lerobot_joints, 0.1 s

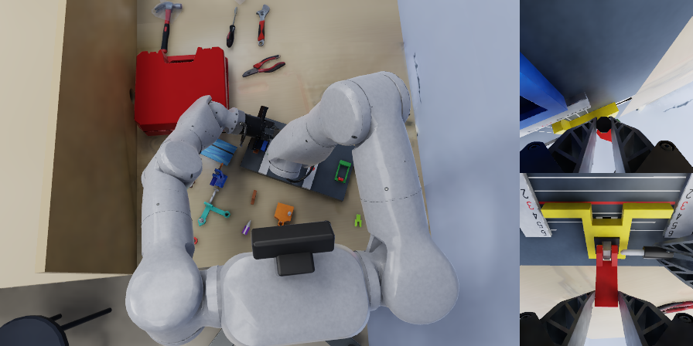R joints 25 -99 -71 -106 27 39 21, 441 -122 90, 57 -27 -77, 43 90 1, 19. L joints 22 -83 40 -30 117 51 46, 458 -70 47, -15 -85 -51, 84 -38 39, 11. Camera 22 50 1057, 30 -3 -95, -10 -99 0
{"right_j1.pos": 24.6, "right_j2.pos": -99.3, "right_j3.pos": -70.5, "right_j4.pos": -106.1, "right_j5.pos": 27.5, "right_j6.pos": 39.5, "right_j7.pos": 21.0, "right_grip.pos": 24, "left_j1.pos": 21.9, "left_j2.pos": -83.2, "left_j3.pos": 40.3, "left_j4.pos": -29.8, "left_j5.pos": 117.2, "left_j6.pos": 50.5, "left_j7.pos": 46.0, "left_grip.pos": 14}

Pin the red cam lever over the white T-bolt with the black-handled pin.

{"right_j1.pos": 24.6, "right_j2.pos": -99.3, "right_j3.pos": -70.5, "right_j4.pos": -106.1, "right_j5.pos": 27.5, "right_j6.pos": 39.5, "right_j7.pos": 21.0, "right_grip.pos": 0, "left_j1.pos": 21.4, "left_j2.pos": -83.6, "left_j3.pos": 40.4, "left_j4.pos": -30.2, "left_j5.pos": 117.4, "left_j6.pos": 49.8, "left_j7.pos": 46.2, "left_grip.pos": 0}
